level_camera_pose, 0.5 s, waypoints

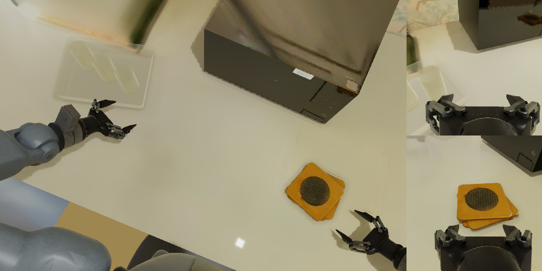R 450 1058 30, -50 66 56, 75 0 66, 86. L -242 962 354, 55 66 50, 67 0 -74, 103. Camera 1119, 0 96 28, 100 0 0
R612765257450566556575500566086 L440740339555566550567500426103

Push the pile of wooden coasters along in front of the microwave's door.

R618773265440566544559500581081 L440741328568567531542501409103
